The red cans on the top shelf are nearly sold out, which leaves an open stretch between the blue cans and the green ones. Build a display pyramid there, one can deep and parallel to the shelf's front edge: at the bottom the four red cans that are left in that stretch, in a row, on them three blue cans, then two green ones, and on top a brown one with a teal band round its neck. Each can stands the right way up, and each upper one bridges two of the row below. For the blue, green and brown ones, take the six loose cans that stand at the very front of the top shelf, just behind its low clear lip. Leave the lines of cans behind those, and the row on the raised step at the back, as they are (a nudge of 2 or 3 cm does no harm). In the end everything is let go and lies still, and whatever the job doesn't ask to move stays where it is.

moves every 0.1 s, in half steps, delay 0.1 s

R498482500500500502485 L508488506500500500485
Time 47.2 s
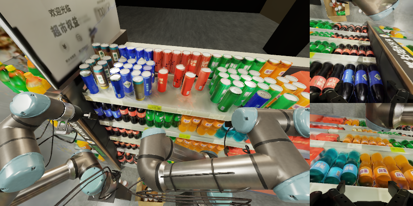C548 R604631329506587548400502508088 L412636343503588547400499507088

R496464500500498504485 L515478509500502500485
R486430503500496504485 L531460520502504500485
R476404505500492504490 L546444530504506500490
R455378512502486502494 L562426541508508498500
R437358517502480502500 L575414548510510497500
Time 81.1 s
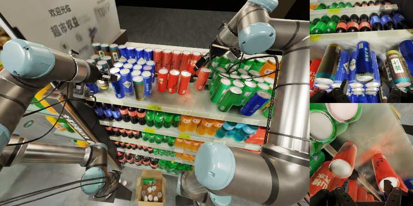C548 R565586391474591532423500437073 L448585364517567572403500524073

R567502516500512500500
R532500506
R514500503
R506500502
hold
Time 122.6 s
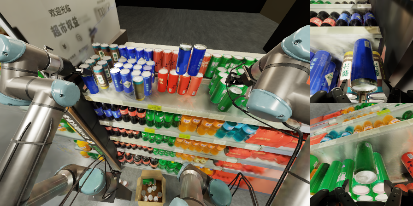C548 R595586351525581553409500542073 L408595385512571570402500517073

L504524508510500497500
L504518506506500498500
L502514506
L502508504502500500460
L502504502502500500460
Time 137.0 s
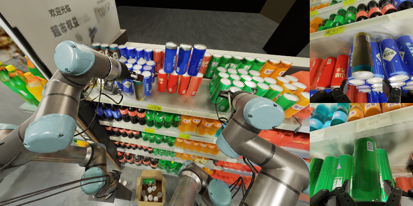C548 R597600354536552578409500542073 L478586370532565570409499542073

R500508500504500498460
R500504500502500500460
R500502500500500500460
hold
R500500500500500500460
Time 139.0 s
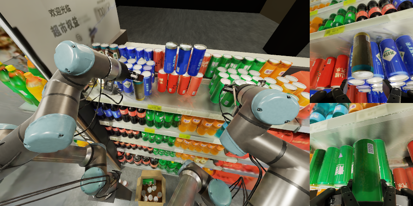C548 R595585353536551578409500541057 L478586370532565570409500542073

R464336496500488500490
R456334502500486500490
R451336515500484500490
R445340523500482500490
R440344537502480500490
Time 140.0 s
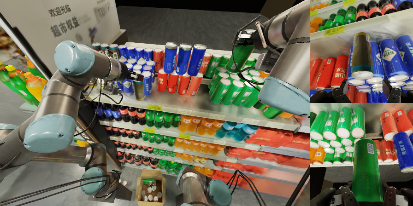C548 R580539362521551584403500524057 L478586370532565570409499542073

R448414569500482500490
R455432558500484500490
R470454542500490500490
R481472527500494500490
R489484515
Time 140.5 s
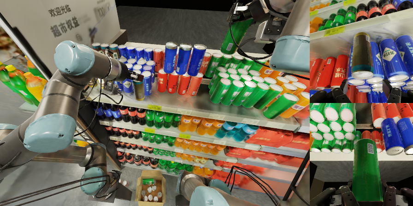C548 R573528370514551585401500517057 L478586370532565570409499542073

R494492506
R496496504
hold
hold
hold
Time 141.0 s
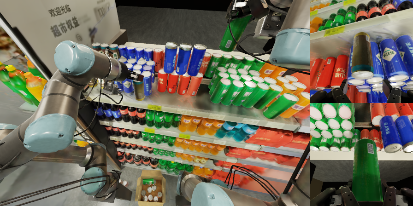C548 R572527372514551585401500516057 L478586370532565570409499542073

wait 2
R451494529500480500490
R330484581500436500490
R202480616500394500490
R225484601500402500490
R283490570500426500490
R306494544502436500490
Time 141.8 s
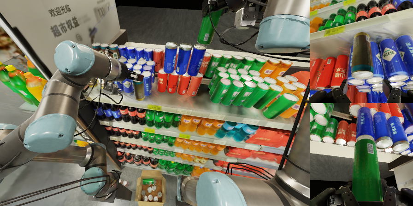C548 R543524384482551584402500479057 L478586370532565570409499542073

R369498525500458500490
R411500515500470500490
R446500509500482500490
R474502503500490500490
R488502503
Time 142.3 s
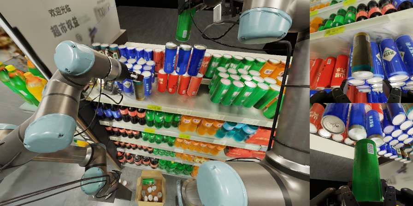C548 R528524387467550580408500462057 L478586370532565570409499542073

R494502500
hold
hold
hold
hold
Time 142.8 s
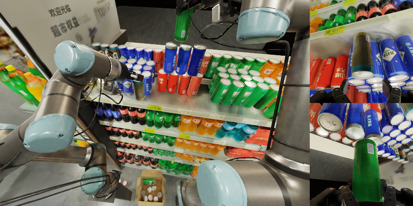C548 R527524388466551579408500461057 L478586370532565570409499542073

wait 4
R500502502
R498508508
R497516512
R495522514
R495524512
R494524508
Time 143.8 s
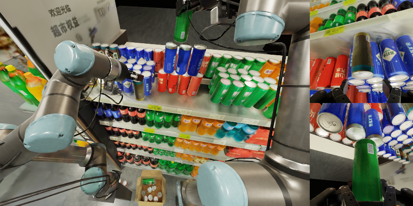C548 R527526389466550580408500461057 L478586370532565570409499542073

R496522506
R498520502
R498516502
R498512500
R498508500500500500516
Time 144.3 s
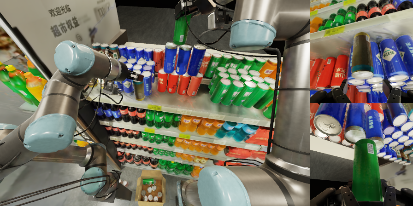C548 R526529390466550580408500461057 L478586370532565570409499542073

R498506500500500500516
R498504500500500500516
R498502500500500500516
R498500500500500500516
hold
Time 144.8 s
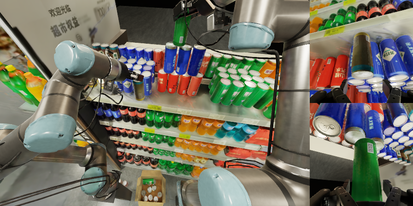C548 R526530390466550580408500461073 L478586370532565570409499542073

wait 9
R504496494
R505492488
R513482473
R518472459
R525456439
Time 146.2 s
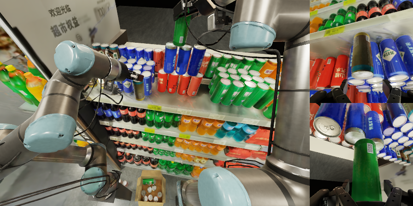C548 R527529389466551579408500461073 L478586370532565570409499542073

R532444424
R532444420
R532446422
R523460443
R516472461
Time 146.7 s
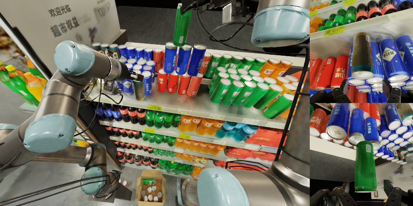C548 R531522379466551579408500461073 L478586370532565570409499542073

R509484477
R503490488
R502494492
R500496496
hold
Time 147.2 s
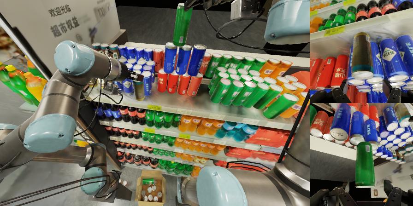C548 R532520375466551579408500461073 L478586370532565570409499542073

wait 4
R508504504
R529514510498506498500
R563530523494512494500
R606548532492518492500
R652568540487526489500
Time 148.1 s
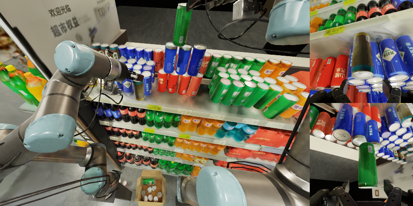C548 R537521377469552580407501464073 L478586370532565570409499542073

R697588542483532487500
R734606533479538487500
R690586524483532491500
R711598509481536491500
R730608492480538493500
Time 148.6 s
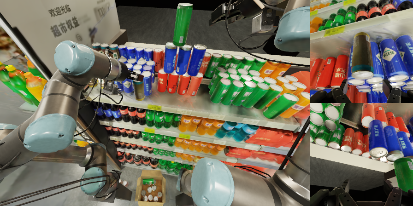C548 R566534382486560579402505480073 L478586370532565570409499542073

R688588488482530495500
R713604471480536497500
R730616448478538499500
R684594454484532499500
R703608431482536501500
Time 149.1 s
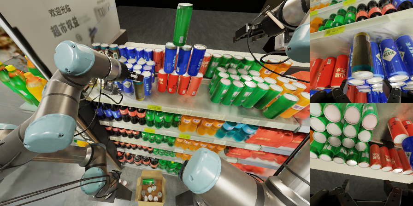C548 R598549378502568573400506498073 L478586370532565570409499542073

R708616411482538503500
R664594425486530503500
R673604405484534505500
R668608391486536507500
R672616375486538509500
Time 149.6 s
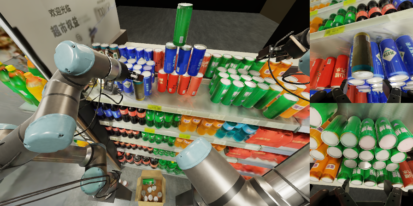C548 R626565367514574566401506515073 L478586370532565570409499542073

R663618365489538511500
R643612366491536511500
R618600378493532510500
R591582397494526508500
R564560422496518508500
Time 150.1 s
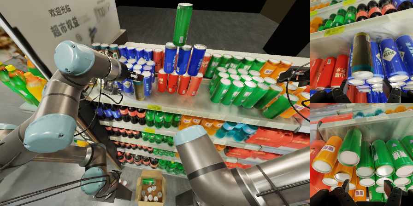C548 R648581348522578558406502533073 L478586370532565570409499542073

R539540450498512506500
R522522471498506504500
R511512485
R506506494
R504504498
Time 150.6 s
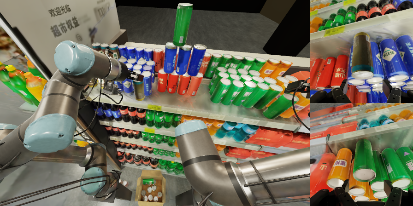C548 R653585341523579557407501537073 L478586370532565570409499542073

R502504498
hold
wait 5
R500506502508500496500
R502512504516500493500
R502520508525500489500
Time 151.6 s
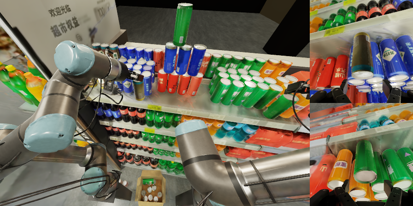C548 R653586341523579557407500537073 L478586370532565570409499542073

R502526508533500486500
R503530510537500484500
R503534510539500484500
R503534510539500484500
R503536510539500484500
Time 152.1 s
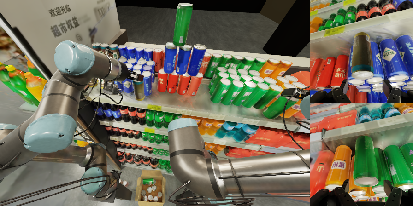C548 R653590342528567569407500537073 L478586370532565570409499542073

R502536508535500484500
R504536508533500484500
R502534508527500487500
R502532506523500489500
R502526506518500493500
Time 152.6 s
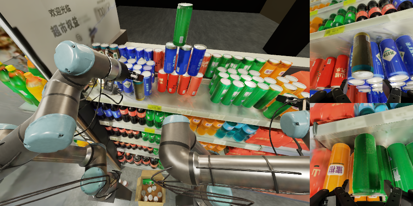C548 R654597344532550580407500537073 L478586370532565570409499542073

R500522504512500493500
R500516504508500496500
R500512502506500498500
R498506502504500498460
R498502500502500498460
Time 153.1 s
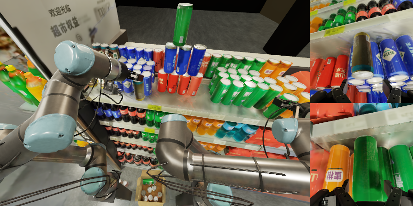C548 R654600344533545583407500537073 L478586370532565570409500542073

R498500500502500498460
hold
R498500500500500500460
R498500500500500500460
R500500502500500500460
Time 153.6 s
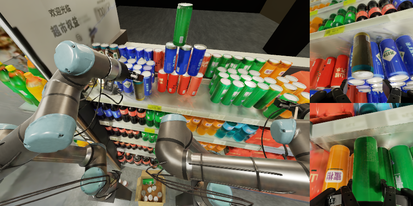C548 R654600344534544583407500537057 L478586370532565570409500542073

R500500500500500500460
hold
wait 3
R500482500
R502464498
R506432494
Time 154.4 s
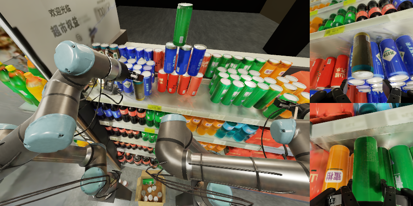C548 R654599344534544583407500537057 L478586370532565570409500542073

R511406487
R511376481500498500490
R509352479500496500490
R495338486500494500490
R484328495500492500490
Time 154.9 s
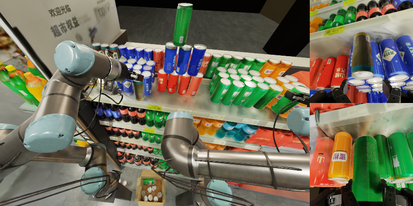C548 R655582342533544583407500536057 L478586370532565570409500542073

R462330510500492500490
R447332523500492500490
R432340538500492500490
R418348548500492500490
R407358559500494500490
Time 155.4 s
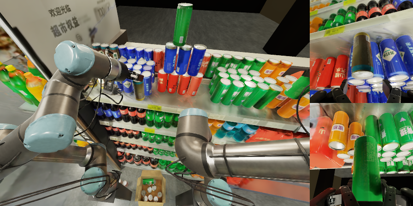C548 R648557345529545585405500532057 L478586370532565570409499542073

R401364565
R396372570500496500490
R392376574
R390380576502496500490
R388384580
